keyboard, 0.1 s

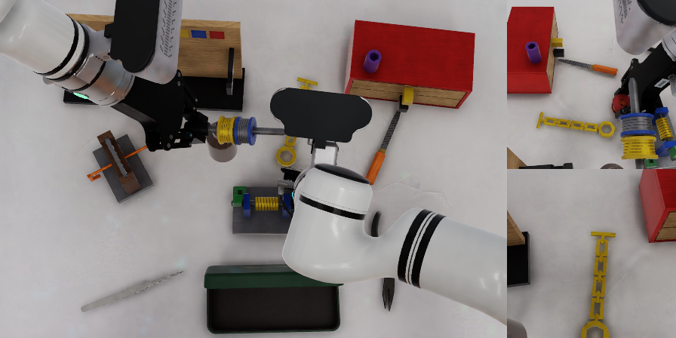R 79 899 232, 5 94 34, 99 0 -16, 32. L -66 785 262, 50 87 -5, -11 0 -99, 16. Camera 916, 0 96 26, 100 0 0

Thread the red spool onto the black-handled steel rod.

R> x32 L> x16
